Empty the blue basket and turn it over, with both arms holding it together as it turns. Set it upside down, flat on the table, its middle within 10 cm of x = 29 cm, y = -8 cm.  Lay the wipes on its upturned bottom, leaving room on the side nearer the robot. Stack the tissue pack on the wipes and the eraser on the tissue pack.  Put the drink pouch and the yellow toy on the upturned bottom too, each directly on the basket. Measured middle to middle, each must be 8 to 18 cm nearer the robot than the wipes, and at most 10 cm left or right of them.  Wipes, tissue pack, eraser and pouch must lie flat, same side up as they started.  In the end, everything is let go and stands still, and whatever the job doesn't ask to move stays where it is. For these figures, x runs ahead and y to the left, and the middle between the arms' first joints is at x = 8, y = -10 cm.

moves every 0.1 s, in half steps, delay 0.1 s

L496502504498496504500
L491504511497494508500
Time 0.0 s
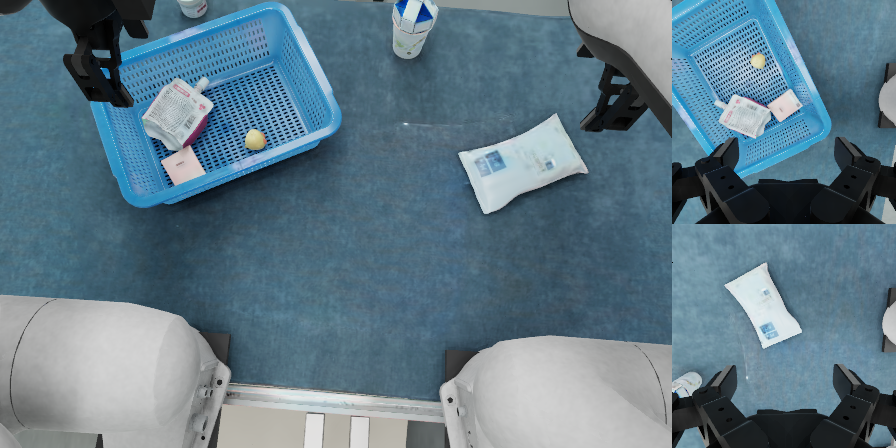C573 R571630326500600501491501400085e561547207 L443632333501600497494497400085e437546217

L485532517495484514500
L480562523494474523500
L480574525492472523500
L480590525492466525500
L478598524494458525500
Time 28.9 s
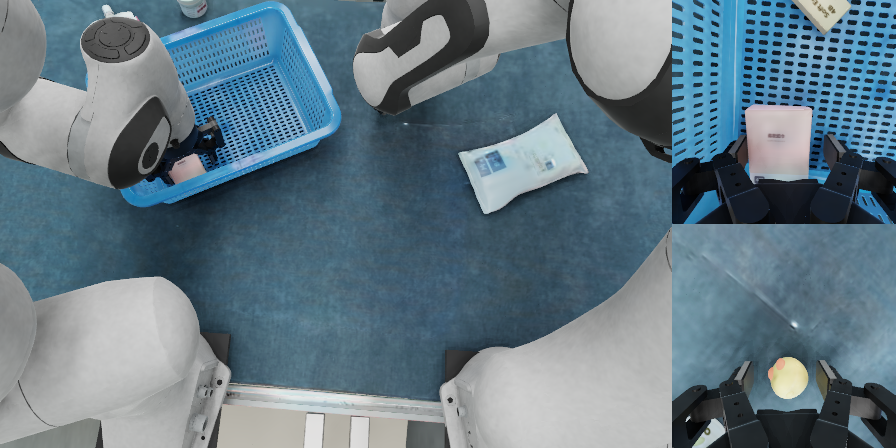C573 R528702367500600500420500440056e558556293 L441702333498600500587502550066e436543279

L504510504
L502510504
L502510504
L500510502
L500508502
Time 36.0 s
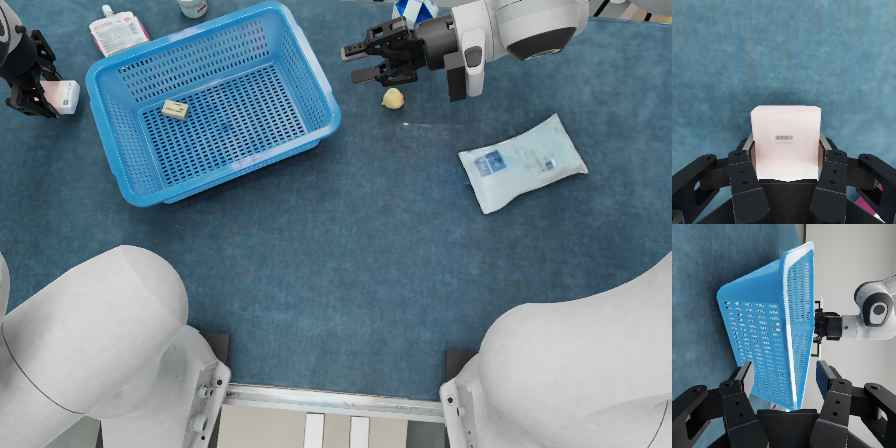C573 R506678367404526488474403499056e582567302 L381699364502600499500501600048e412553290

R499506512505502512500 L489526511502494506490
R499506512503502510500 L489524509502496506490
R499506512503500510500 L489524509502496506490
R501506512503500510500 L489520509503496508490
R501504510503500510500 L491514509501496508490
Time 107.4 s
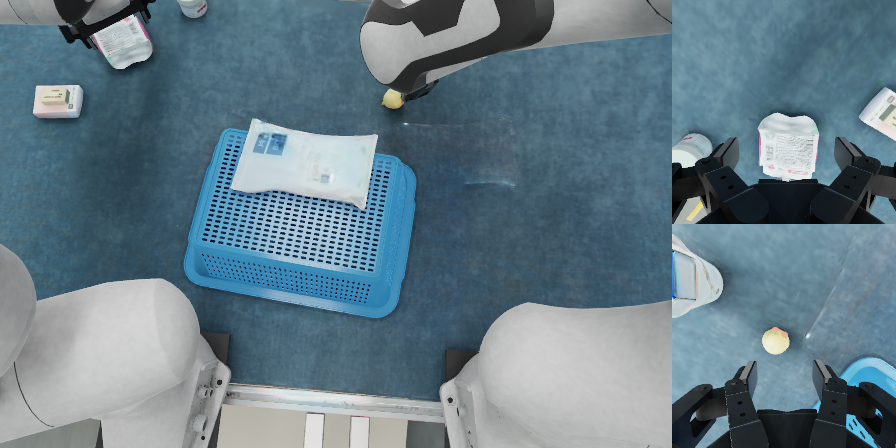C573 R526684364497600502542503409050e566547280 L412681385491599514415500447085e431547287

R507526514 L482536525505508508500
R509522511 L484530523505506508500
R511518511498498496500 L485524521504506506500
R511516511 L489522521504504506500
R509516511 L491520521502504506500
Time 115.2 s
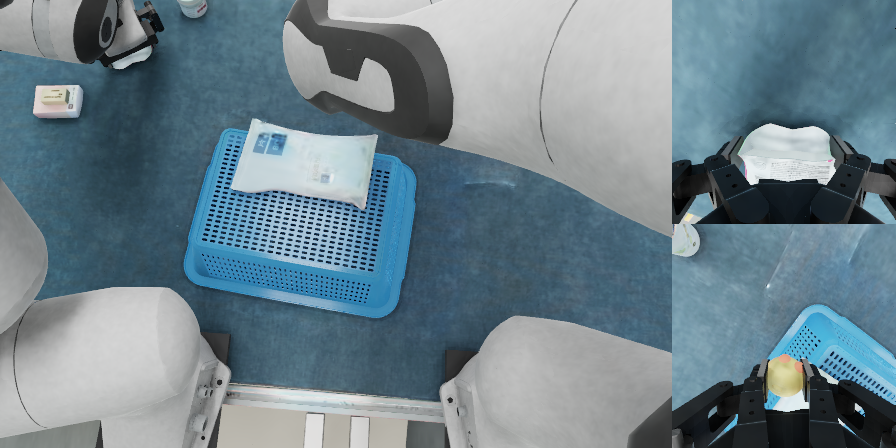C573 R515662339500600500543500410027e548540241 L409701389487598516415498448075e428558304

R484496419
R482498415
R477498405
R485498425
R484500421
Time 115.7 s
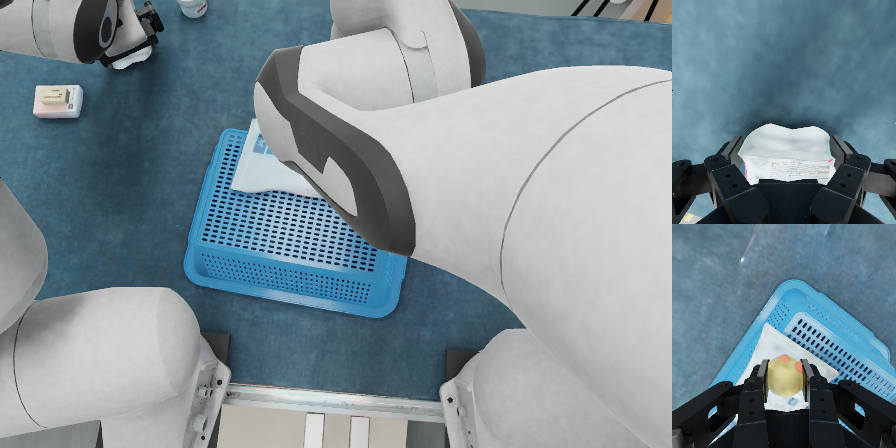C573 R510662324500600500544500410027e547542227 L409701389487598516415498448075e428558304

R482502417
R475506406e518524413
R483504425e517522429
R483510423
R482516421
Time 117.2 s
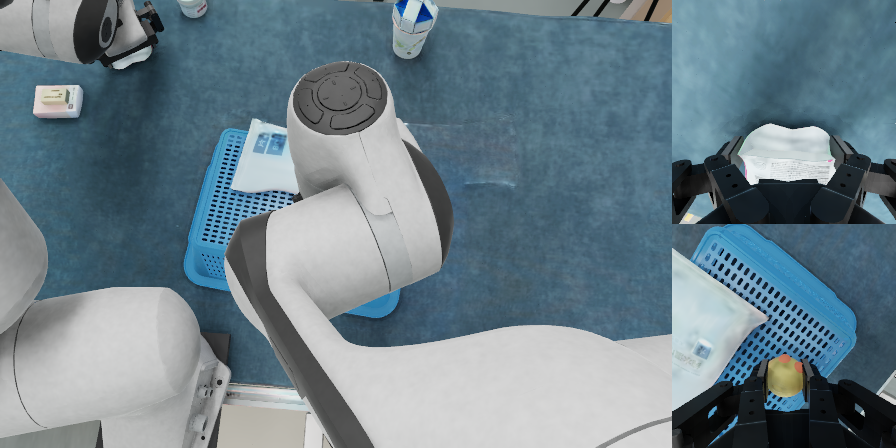C573 R503671298501600501545500411027e552547209 L409701389487598516415498448075e428558304

R489532491
R491530491e479496520
R491526493e481498513
R494520496
R496514500
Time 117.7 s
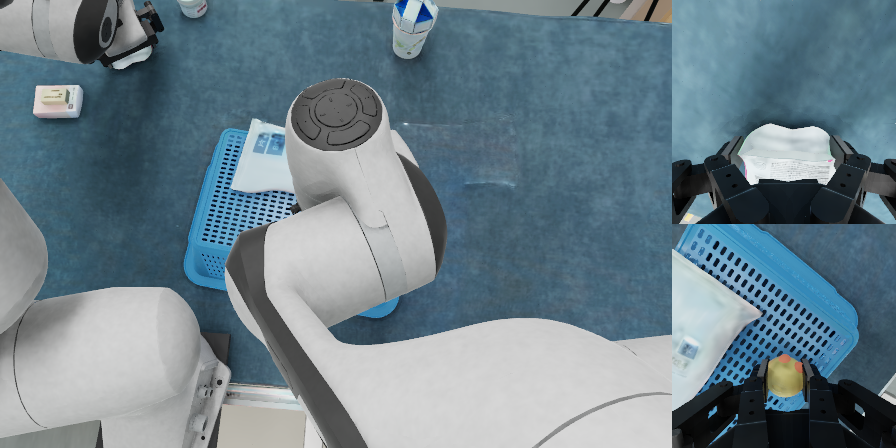C573 R502674297501600500545500411027e550546211 L409701389487598516415498448075e428558304

R496512502
R496512502
R498510502
R498508500
R498504500
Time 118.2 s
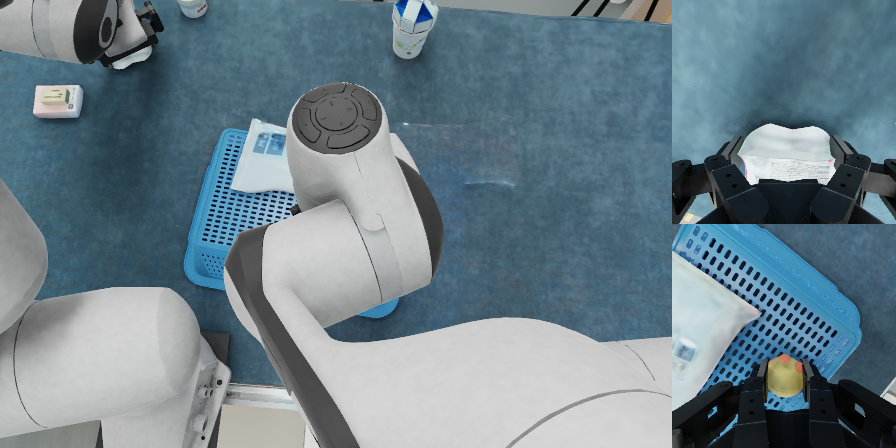C573 R502676297500600500544500410027e549546212 L409701389487598516415498448075e428558304

hold
hold
R498498500
R498496500
R498496500
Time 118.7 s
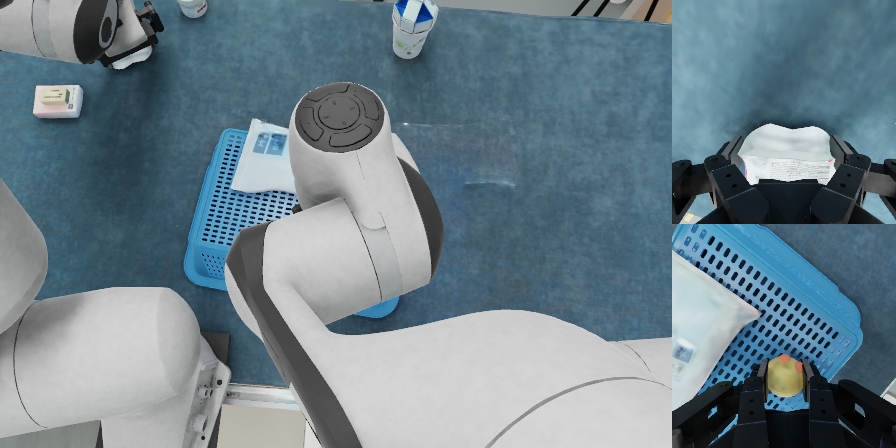C573 R501676297500600500545500411027e549546213 L409701389487598516415498448075e428558304

R498496500
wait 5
R500498500500500498529 L500472498
R500498500500500498529 L500442498
R502498500500500498529 L500434498
R502498498500500498522 L506406502500494500490
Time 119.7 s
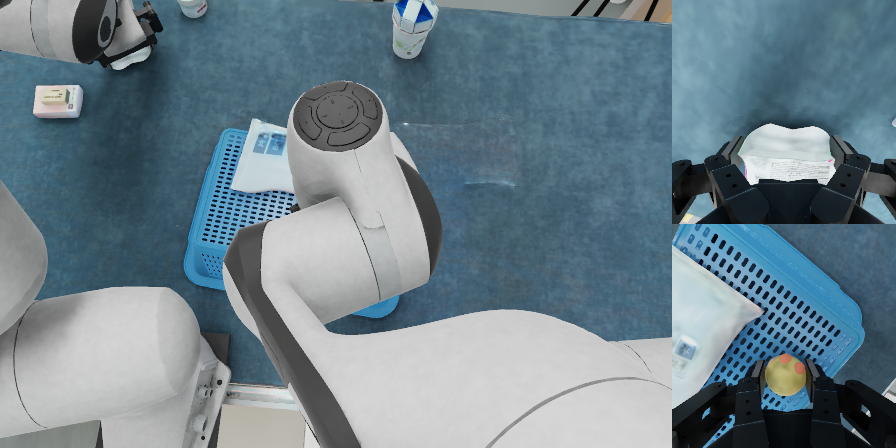C573 R501676297500600500545500411043e549546213 L408700388487598515415497447075e429556302

R504498498500500498513 L512384505502488498490
R504498498 L519370507502484498490
L520388505504486496490
R502464500 L540378495504478496490
R502432500e519534426 L559366486504470494490
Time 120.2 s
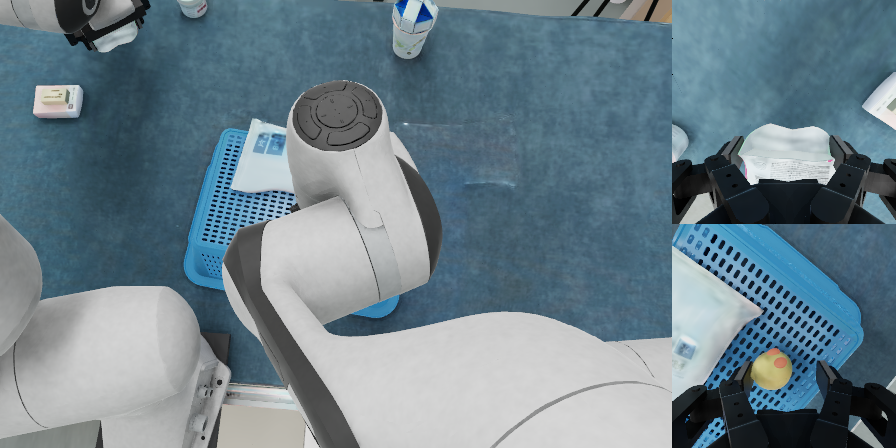C573 R501675296500600499545499411056e549547210 L408685388485598514420496441075e431550292

R529408514502508500500e525546404 L590364470504464494490
R556398524504514500500 L613362458504462494490
R554426522506510500500 L594396463504472496490
R564446522506512500500 L589422458504476496490
R574464523504514500500 L583442456504478496490
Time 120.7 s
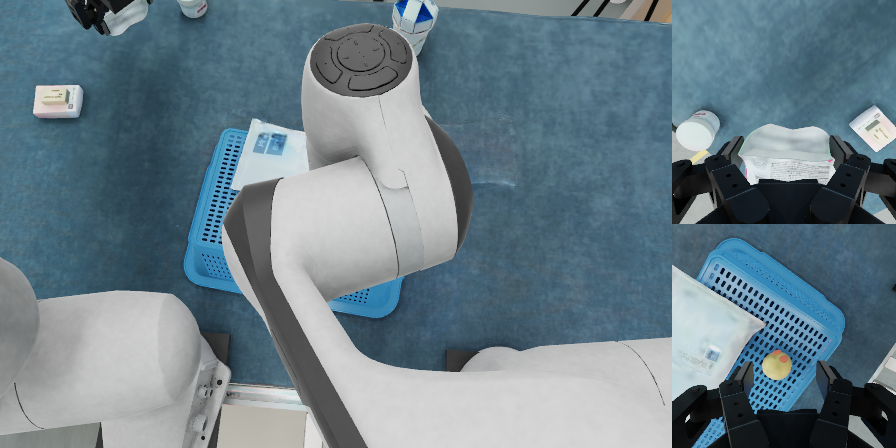C573 R507660300500600499539499408056e551553199 L422668383484598511433498426075e436543279

R588470526502518500500 L587452452504476496490
R574480523500514500500 L572458463504482496490
R574478523500514500500 L575460461504484498490
R576478523500516500500 L579462456504482498490
R584474526500518500500 L589464450504480498490
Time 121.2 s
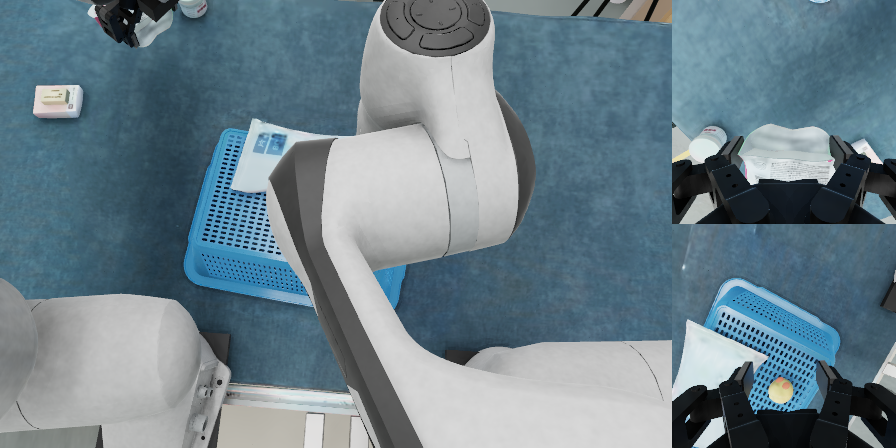C573 R520655304501600500529499404056e550556194 L434666375484598510443498418075e439541271

R568480521500514502500 L571464461504486498490
R557484518500510502500 L571466457504486498490
R549488513500508502500e479512493 L571466451504484498490
R549488513500508500500e479510493 L580468440502480498490
R539492509 L567468453502484498490
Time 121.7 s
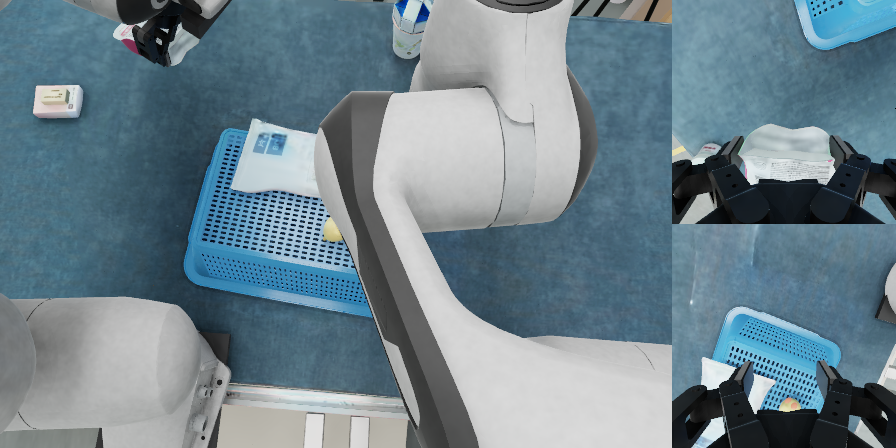C573 R530651308501600500519500402056e547558193 L446666367483598508451499413075e441540265

R539490509500504500500 L566466447504486498490
R539488511500506500500 L566466439504484498490
R545486513500506502500 L569468429504482498490
R537490511 L558468442504486498490
R537488511500506502500 L556468436504488498490
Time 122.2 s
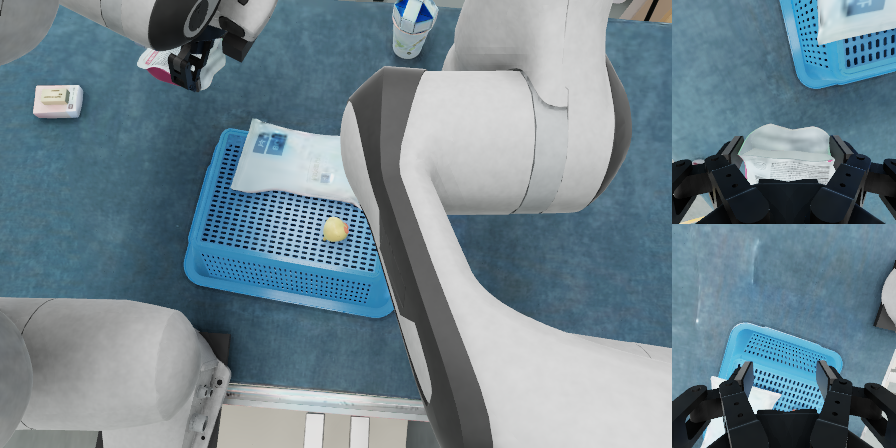C573 R536649310501600500514500401056e544559193 L456666356482598506460498408075e443539257

R539488513498506500500 L553468430504486498490
R543486515498508500500 L557470420502484500490
R533488512e481496513 L548470434504488500490
R533486514498506502500e479496514 L547470431504490500490
R535484514498506502500 L545470425504488498490
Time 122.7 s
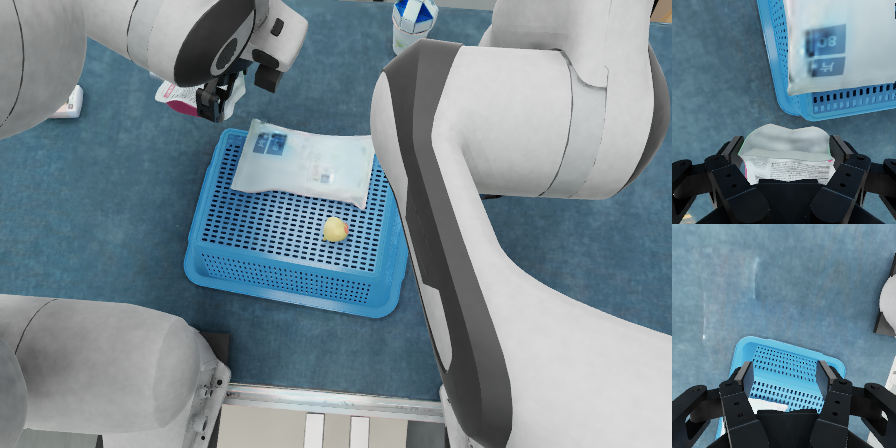C573 R543647312501600500509500400056e541559194 L464665344481598505467498406075e444539247

R541482517500506502500 L548470414504486498490
R533486514 L539470433504490498490
R535486514498504502500 L541470429504492500490
R537486513498506502500 L541472423504490500490
R541484515498506502500 L546474413504488500490
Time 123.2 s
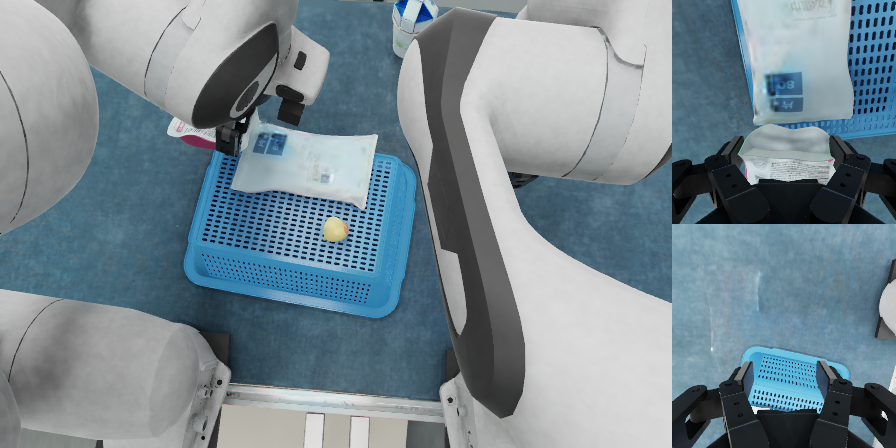C573 R549644314502600501503501400056e538559196 L469665331480598502474497404075e443540237

R533488514 L539474431504492498490
R533490514498504502500 L541476429506492498490
R535490516496506502500 L543478425504492498490
R539488519496508502500 L548480414504492498490
R531492516496506504500 L541480431504494498490
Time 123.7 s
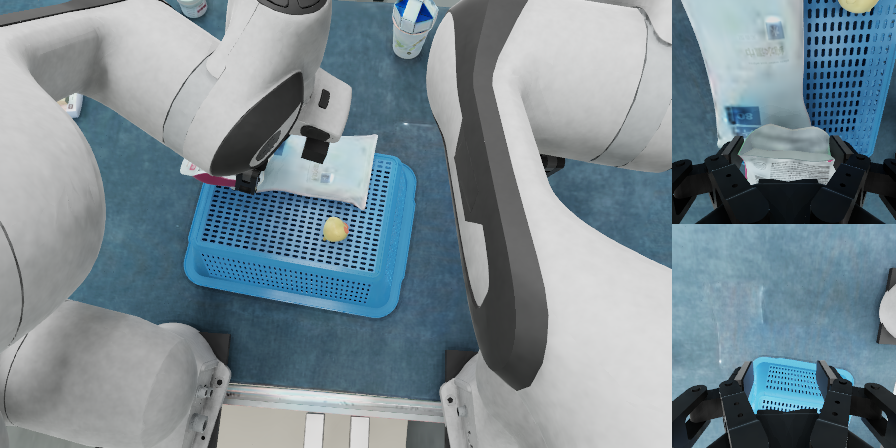C573 R555641316502600502498502400056e536558198 L476665318479598500479496402075e440542227

R525504516496504504500 L545484433504494500490
R521514513 L549490430504494498490
R519522513 L555494426502494498490
R517520513 L548494436
R517522517498500502500 L537506453
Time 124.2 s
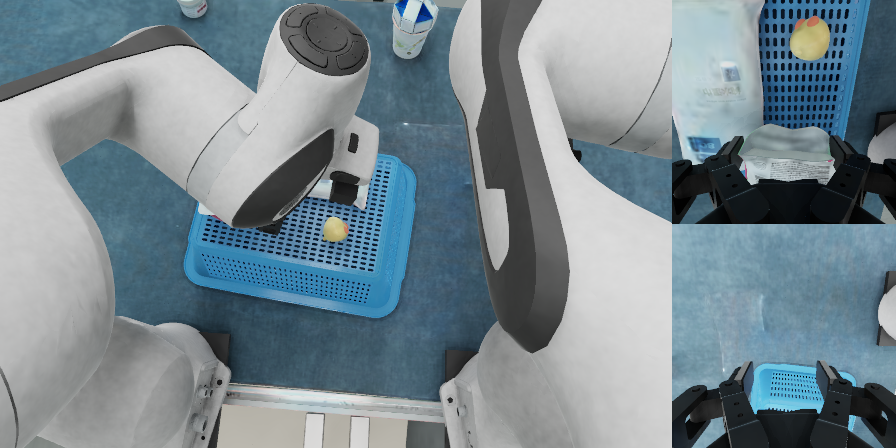C573 R559642317501600500495500400056e535557201 L482666305478598500483496402075e437544221

R517522517 L528514468504496498490
R517522517 L525520478
R515520515e500484526 L527522484e505494514
R515520515e500486524 L529520488e505492520
R513518513 L531518490
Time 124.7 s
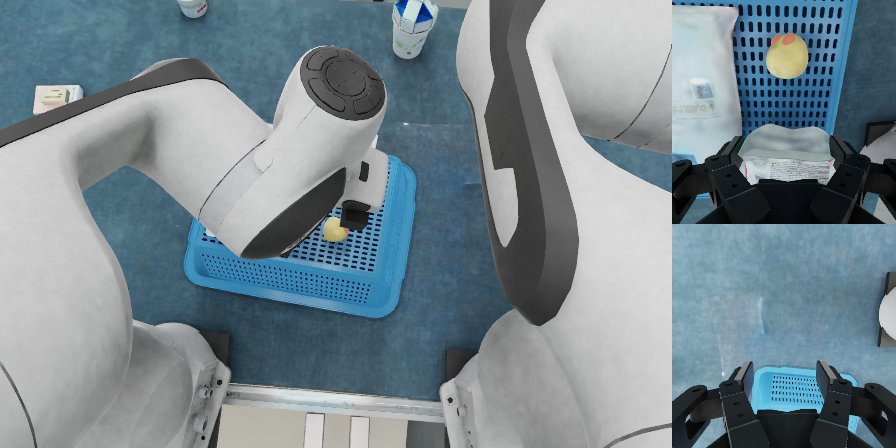C573 R561644317501600499494499400056e535555203 L483671301477597500485497401075e437544221

R511518513 L530514492
R509518513 L528512494
R509520513502498502500 L528512494
R507520514 L528510494
R507520514 L526504496
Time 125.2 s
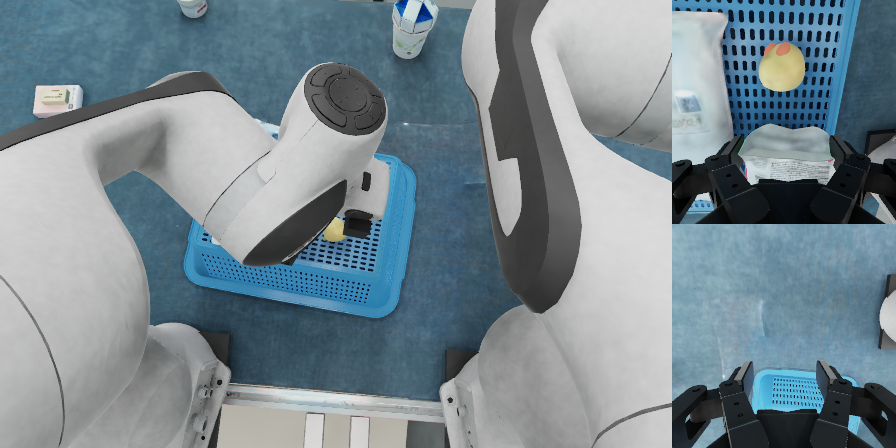C573 R562644318501600499493499400056e534555204 L484675300478597500486496401075e438543225

R505518512 L524500496
R505516512 L524500496
R505516510 L524500496
R505516510 L524500496
R503514508 L524500496
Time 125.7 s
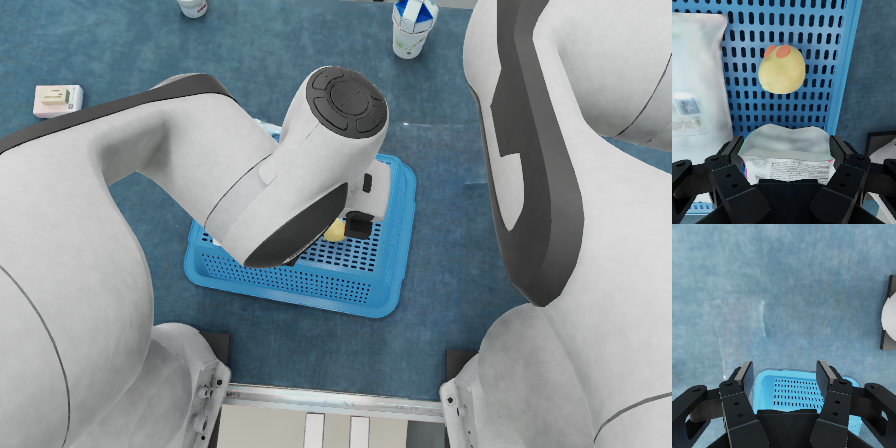C573 R562645319501600499494499400056e535554205 L485675300478597500486497401075e439543225

R500510506 L522498496
R498506504 L518498495
L516498495
L514498497
L510500497
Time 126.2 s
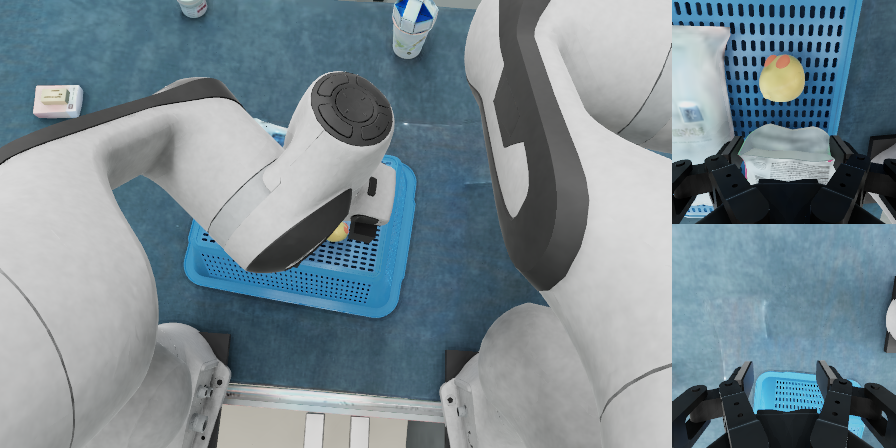C573 R562647319500600499495499400056e535553207 L486675300479598502484498401075e439543225

L508500497
L506500498
L504500498
hold
hold
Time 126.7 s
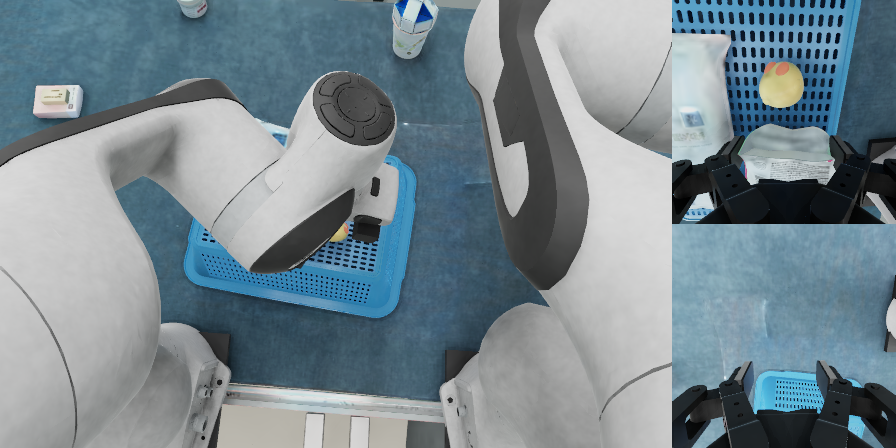C573 R562647319500600499494499400056e535553207 L487675300479598501485498401075e439543225

hold
hold
L498498500498500500514
L498498500498500500510
L498496500498500500510
L498496502498500500506
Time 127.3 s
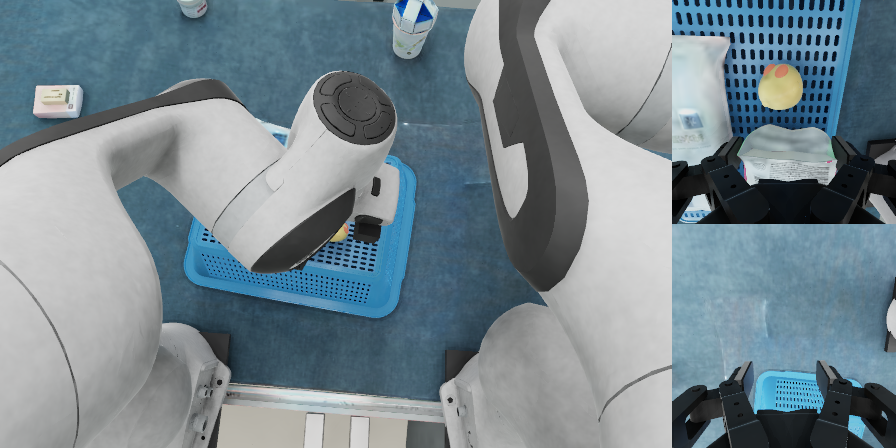C573 R562646320500600500494500400056e535553206 L487675299480598500485497401085e439543225

L498458506
L498422506
L472418524
L447424542504498500500
L431446545
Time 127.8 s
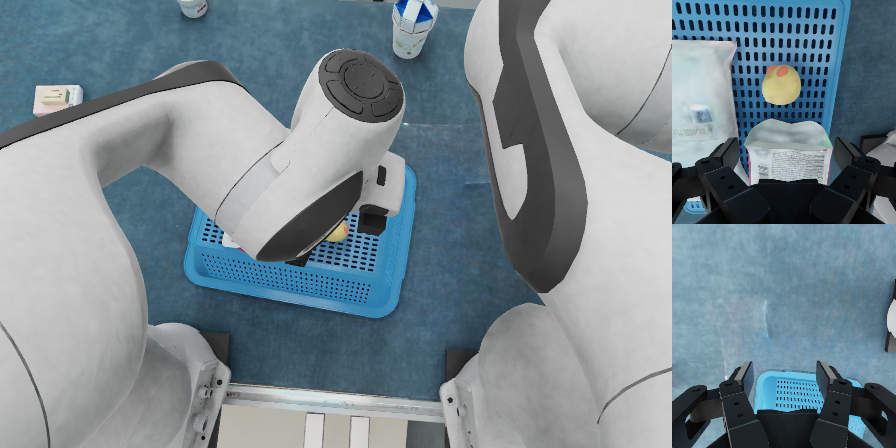C573 R562646320500600500494500400056e535553206 L488668301481598499485496401085e437544222

L416468556504496502500
L408486565504496504500
L403498569504496504500
L420500558504498504500
L426504561
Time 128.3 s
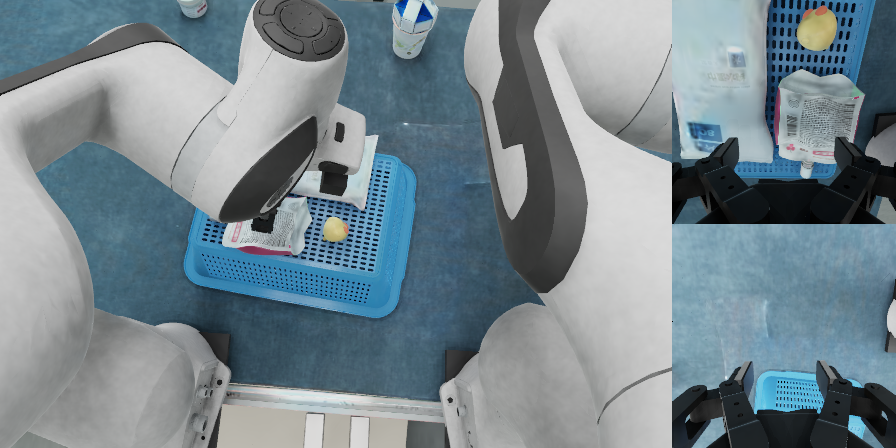C573 R562646320500600500494500400056e535553206 L476665311481598499488497401085e437545220

L429508567504498502500
L423510578
L436508563
L437508567500496502500
L437506573
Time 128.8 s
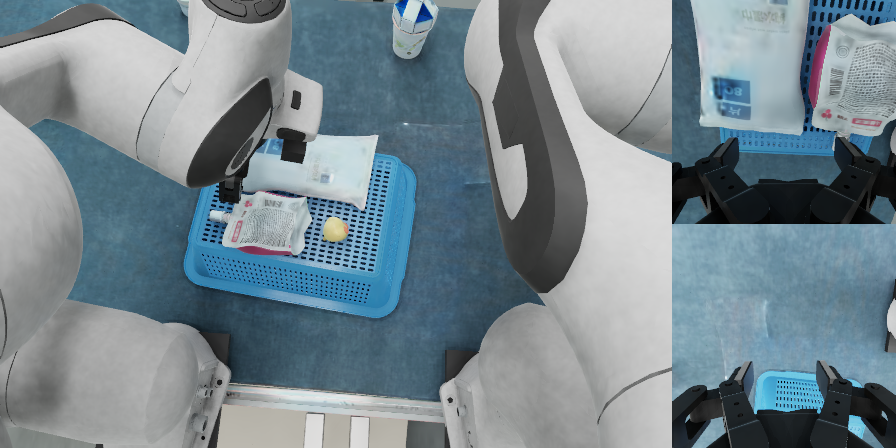C573 R562646320500600500494500400056e535553206 L466667321482598500490498401085e441543227

L430506583502496500500
L441504568
L437508569
L431508569500498502500
L423508578500498500500
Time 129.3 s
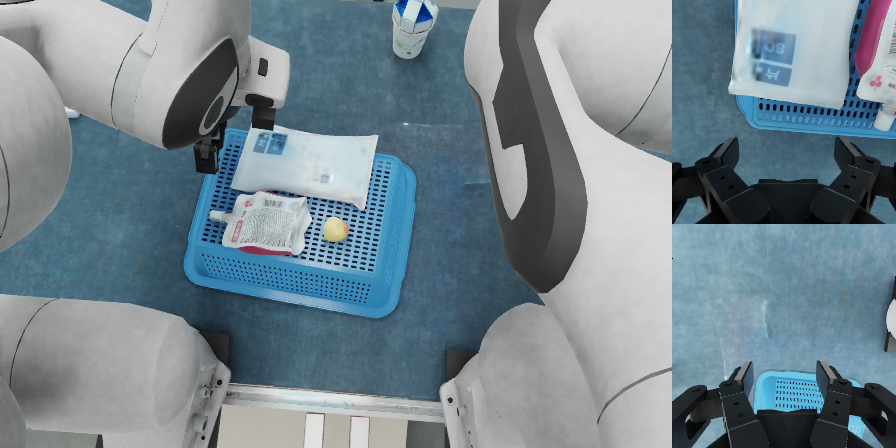C573 R562646319500600500494500400056e535553206 L457669332483599500493499400085e444540237

L434506565
L428508561
L420508562500498500500
L410508564
L424506554502498500500
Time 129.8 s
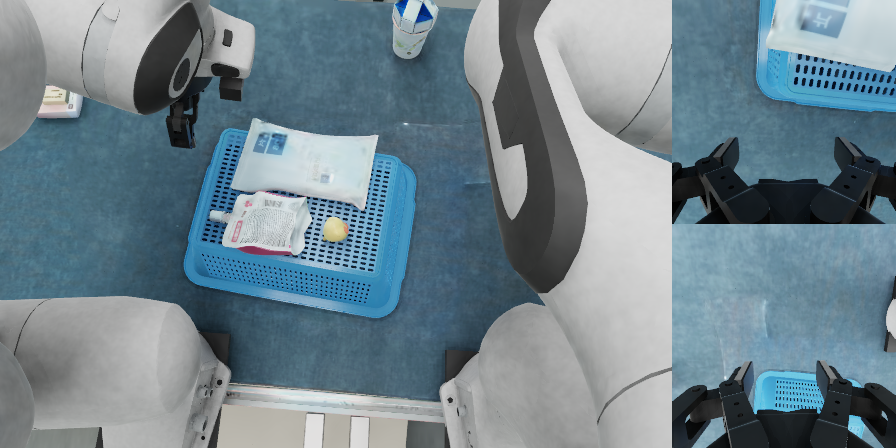C573 R562646319500600500494500400056e535553206 L446671342485599500495499400085e443539249

L417506548
L411508544502498500500
L399508545502498500500
L412504538
L408504535502498500500
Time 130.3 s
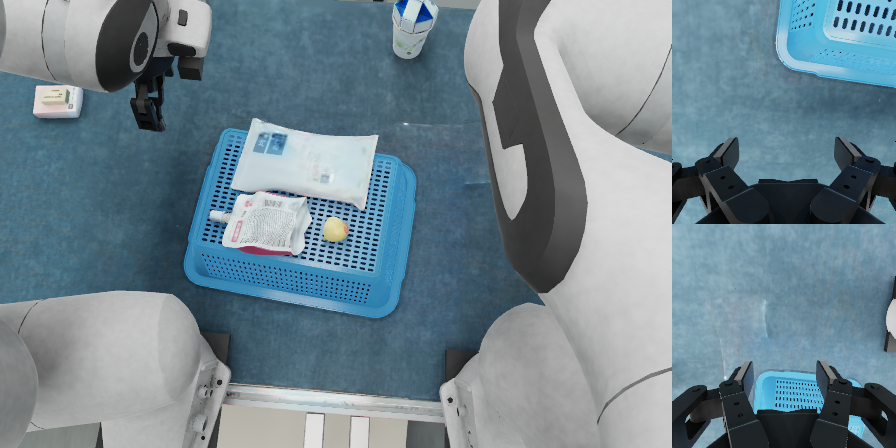C573 R562646319500600500494500400056e535553206 L433674349488599500498499400085e441539257

L406506531
L394506532502498500500
L409504524
L405504523500500500500
L403506523500500498500
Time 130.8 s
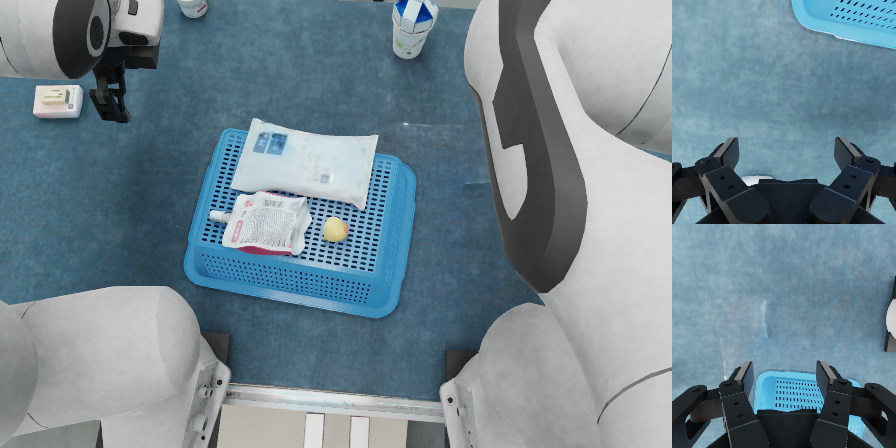C573 R562646319500600500494500400056e535553206 L420676353490600500500500400085e437539264

L394506526502498496500
L411504520
L409506522502498496500
L407506523500498496500
L398506527502498496500
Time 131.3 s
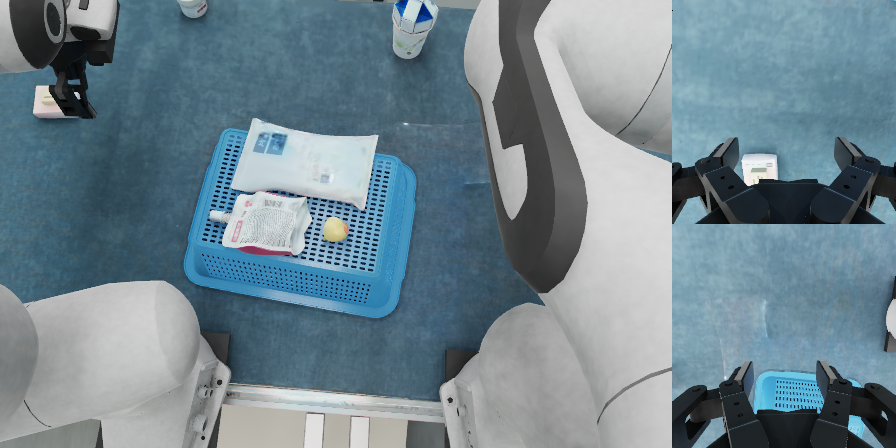C573 R562646319500600500494500400056e535553206 L406678356494600500502500400085e433541270

L413504522
L410506526500498496500
L410508530500496496500
L408508533500496494500
L414506528
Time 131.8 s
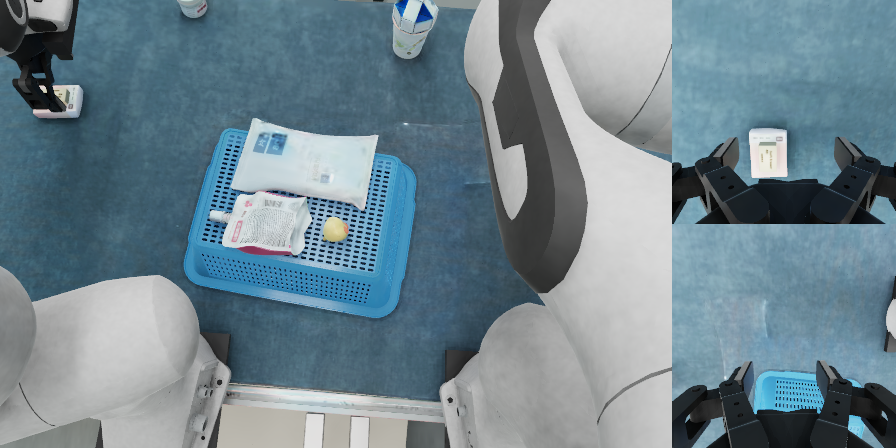C573 R562646319500600500494500400056e535553206 L392681361497600501504501400085e429543278

L429514521
L447518516498500496500
L459520511
L465518509
L467514508
